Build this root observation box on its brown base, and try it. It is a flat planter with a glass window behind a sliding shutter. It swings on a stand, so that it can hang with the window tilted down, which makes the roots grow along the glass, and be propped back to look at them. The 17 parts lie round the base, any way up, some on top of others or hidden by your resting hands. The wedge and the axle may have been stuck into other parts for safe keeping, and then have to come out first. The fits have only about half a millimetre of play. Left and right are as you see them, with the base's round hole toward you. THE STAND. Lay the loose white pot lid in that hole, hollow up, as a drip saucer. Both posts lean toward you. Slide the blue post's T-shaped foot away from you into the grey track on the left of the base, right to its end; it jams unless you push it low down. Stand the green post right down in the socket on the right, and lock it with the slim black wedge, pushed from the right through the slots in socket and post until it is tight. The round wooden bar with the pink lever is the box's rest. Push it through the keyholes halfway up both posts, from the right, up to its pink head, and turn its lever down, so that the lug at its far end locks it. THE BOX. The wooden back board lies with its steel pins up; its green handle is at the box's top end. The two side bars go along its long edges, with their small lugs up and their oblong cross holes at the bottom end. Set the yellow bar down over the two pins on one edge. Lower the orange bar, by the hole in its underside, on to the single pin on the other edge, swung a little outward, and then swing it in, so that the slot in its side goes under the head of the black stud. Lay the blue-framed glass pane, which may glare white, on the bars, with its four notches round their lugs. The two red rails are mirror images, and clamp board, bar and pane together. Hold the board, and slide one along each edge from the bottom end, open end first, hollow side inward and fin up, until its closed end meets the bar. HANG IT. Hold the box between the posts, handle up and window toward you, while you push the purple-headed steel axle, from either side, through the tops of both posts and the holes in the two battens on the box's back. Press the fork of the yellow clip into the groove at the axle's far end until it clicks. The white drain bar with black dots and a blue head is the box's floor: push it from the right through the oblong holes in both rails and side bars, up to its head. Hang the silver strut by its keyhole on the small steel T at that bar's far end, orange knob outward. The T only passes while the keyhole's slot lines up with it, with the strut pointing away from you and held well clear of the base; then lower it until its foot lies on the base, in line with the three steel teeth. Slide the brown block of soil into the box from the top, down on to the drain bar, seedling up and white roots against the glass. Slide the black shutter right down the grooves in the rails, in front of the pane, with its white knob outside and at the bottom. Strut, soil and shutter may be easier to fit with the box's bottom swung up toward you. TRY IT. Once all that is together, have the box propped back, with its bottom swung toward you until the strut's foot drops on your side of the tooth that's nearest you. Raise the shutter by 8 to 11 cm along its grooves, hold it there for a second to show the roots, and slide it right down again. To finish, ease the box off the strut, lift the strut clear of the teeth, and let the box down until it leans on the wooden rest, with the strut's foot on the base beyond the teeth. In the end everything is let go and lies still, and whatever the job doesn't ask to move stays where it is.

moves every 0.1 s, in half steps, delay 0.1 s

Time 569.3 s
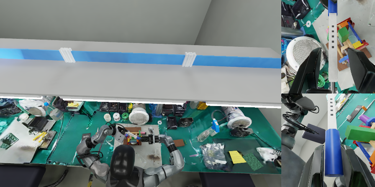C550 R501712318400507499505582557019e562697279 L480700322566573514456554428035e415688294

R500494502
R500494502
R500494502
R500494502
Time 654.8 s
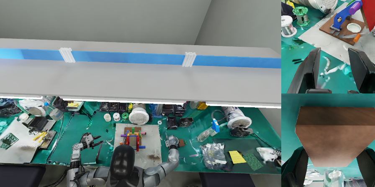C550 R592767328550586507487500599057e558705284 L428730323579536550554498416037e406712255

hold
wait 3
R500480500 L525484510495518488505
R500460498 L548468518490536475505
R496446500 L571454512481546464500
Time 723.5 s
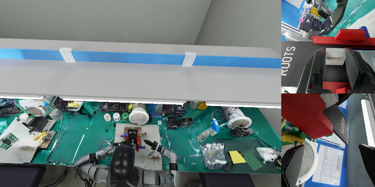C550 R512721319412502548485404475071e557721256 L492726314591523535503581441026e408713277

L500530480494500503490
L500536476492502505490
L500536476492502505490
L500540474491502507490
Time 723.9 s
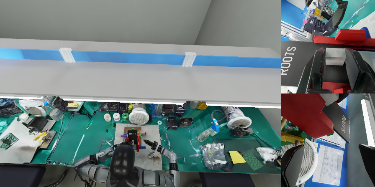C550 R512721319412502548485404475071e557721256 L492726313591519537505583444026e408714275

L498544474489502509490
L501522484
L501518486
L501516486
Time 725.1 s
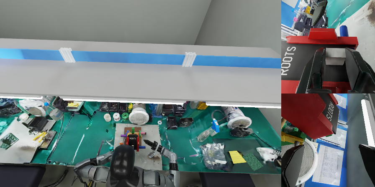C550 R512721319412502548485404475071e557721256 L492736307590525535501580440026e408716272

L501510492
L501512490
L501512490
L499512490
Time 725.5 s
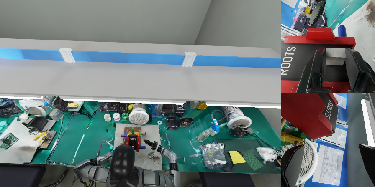C550 R512721319412502548485404475071e557721256 L492737306590525535501580440026e408716271

L499512490
L501512490
L501512490
L501510492
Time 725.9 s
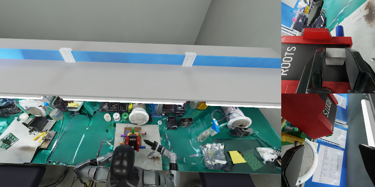C550 R512721319412502548485404475071e557721256 L492738305591524535501580440026e408716271

L499508494
L499506494
L499506494
L499506494
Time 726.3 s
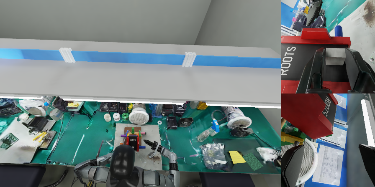C550 R512721319412502548485404475071e557721256 L492738305591524535501580440026e408717271

L500506496
L500506496
L500504496
L500504496
L500504496
L500504496
L500504496
L500504496
L500504496
L502504496
L500504496
L500504496
R509520483479504494472 L500504496
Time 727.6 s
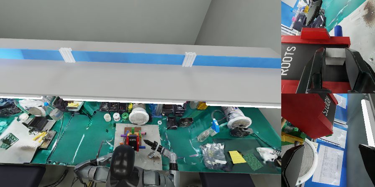C550 R512721319412502548485404475071e558720255 L492738305590524535502580440026e408717271

R519538464459508488472
R521542460447512489484
R517534468447514493500
R512530479446518497500
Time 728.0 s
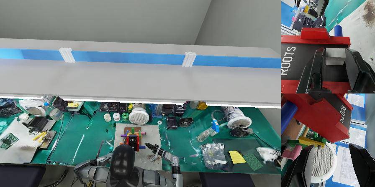C550 R515729314416521549476403500044e560715250 L492738305590524535502580440026e408717271

R508532481444518499500
R505528490442518503500
R503526494442518503500
R500524498440518505500
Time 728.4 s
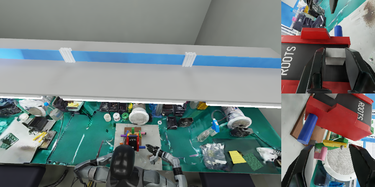C550 R517734311422540547475410535044e564707248 L492738305590524535502580440026e408717271

R498522498438520505500
R496520502438520505500
R494516505438520505500
R493514507438518505500
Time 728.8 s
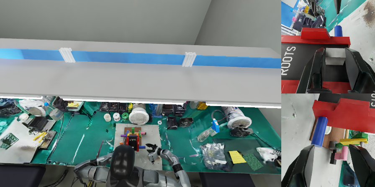C550 R517738311426555538481428566044e566700253 L492738305590524535502580440026e408717271

R494516505436518504500
R494518503436518504500
R496520498436518502500
R499522494436518500500
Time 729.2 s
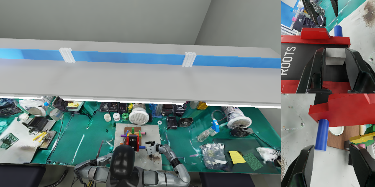C550 R515739313427564524489455589044e566699260 L492738305590524535502580440026e408717271

R501524492434516500500
R505520494456512500500
R506512495478508500500
R506506497494504499500
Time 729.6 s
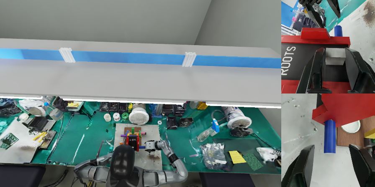C550 R515742313428569508496484599044e566700266 L492738305590524535502580440026e408717271

R504500502
hold
hold
R502500504
R502500504
R502500504
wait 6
L501490508502500498490
L501480514
L502474518502498498490
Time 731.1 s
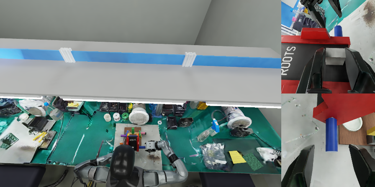C550 R515742312429570508497486599044e566700266 L492738305591525535501580440026e408717271

L500464524
L501458530506496495490
L500462526506498495490
L502464526506498495490
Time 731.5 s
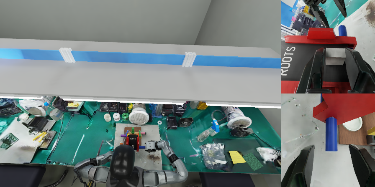C550 R515742312429570508497486599044e566700266 L492735307590526534500579439026e408715272

L500462526506498495490
L500466524506498495490
L500464526506496495490
L500462528506496495490
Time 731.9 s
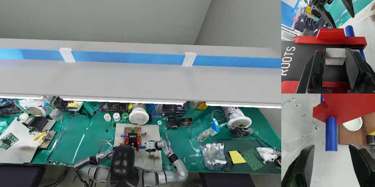C550 R515742312429570508497486599044e566700266 L492732309591526533500579439026e408714274

L500464526506496495490
L500464526506498495490
L500462526506498495490
L500464524506498495490
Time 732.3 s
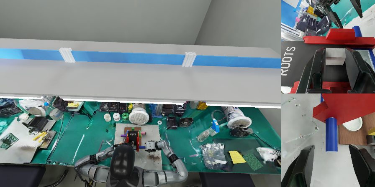C550 R515742312429570508497486599044e566700266 L492728312591526534500579439026e408714276

L498464526506496495490
L498462528506496495490
L498464526506496495490
L498464526506496495490
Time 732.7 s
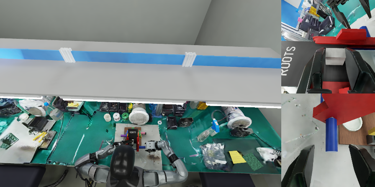C550 R515742312429570508497486599044e566700266 L492725315591525534500580439026e409713278

L498460528506498497490
L500462526506498497490
L500472520506496495490
L499480512506496495490
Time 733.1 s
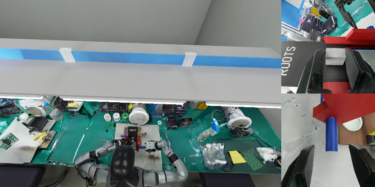C550 R515742312429570508497486599044e566700266 L492721318591526533500580439026e409712280

L499482512506496495490
L499482512506496495490
L499482512506496495490
L499482512506496495490
L499482512506496495490
L499484510506496495490
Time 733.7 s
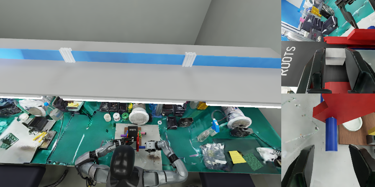C550 R515742313429570508497486599044e566700266 L492721318591525534500580440026e409712280

L501490506
L500494504
L500496502
L500496502
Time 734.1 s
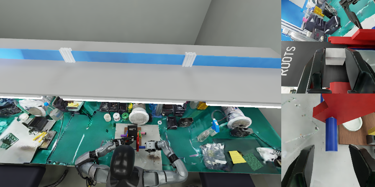C550 R515742313429570508497486599044e566700266 L492719319590523536502581441026e409712280

L500496502
L500496502
L500496502
hold
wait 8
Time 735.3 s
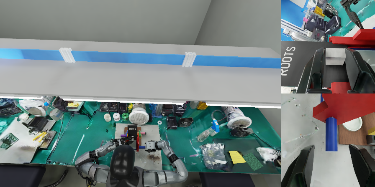C550 R515742313429570508497486599044e566700266 L492719319590523536503581441026e409712280

hold
hold
hold
hold
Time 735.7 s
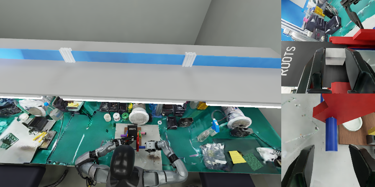C550 R515742313429570508497486599044e566700266 L492719319590523536503581441026e409712280

hold
hold
hold
hold
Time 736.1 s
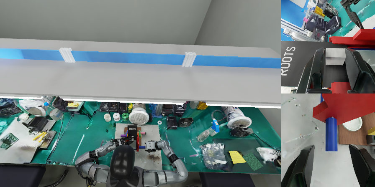C550 R515742313429570508497486599044e566700266 L492719319590523536503581441026e409712280

hold
L501510492
L501520486498502500490
L500528478496502502490
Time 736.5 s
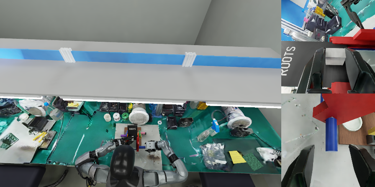C550 R515742313429570508497486599044e566700266 L492719319590523536503581441026e409712280

L500530478494504505490
L500538474492504505490
L499548470491504507490
L501550470489504507490
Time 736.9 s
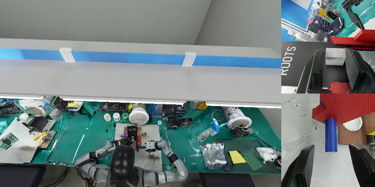C550 R515742313429570508497486599044e566700266 L492719318591518538507583445026e409713278

L499558466487504509490
L499566464483504512490
L499572460481506514490
L499576460479506516490
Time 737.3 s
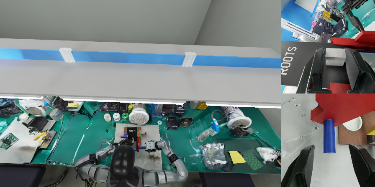C550 R515742313429570508497486599044e566700266 L492719316591512540511586450026e409714276

L497582460475506518490
L497586460474506520490
L496548474489502509490
L498528482
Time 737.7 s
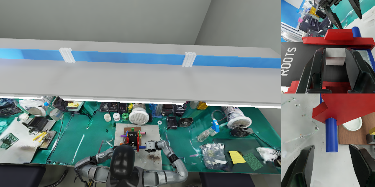C550 R515742313429570508497486599044e566700266 L492730310591522536503581441026e408715274

L499526484
L499524484
L499524484
L499524484494500503490
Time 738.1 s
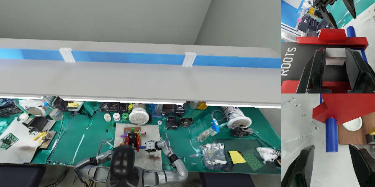C550 R515742313429570508497486599044e566700266 L492732309591523536503581441026e408716272

L499522486
L499520488
L499518488
L499520488
